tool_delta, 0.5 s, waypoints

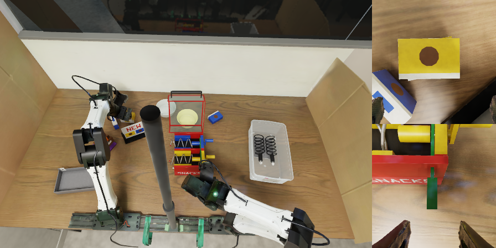R 93 880 272, 0 82 57, 100 -1 1, 43. L -325 904 632, 12 92 37, 96 -2 -28, 92. Camera 1008, 2 84 54, 100 -2 0

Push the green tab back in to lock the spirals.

R501496543501501500501 L500500500500500500501
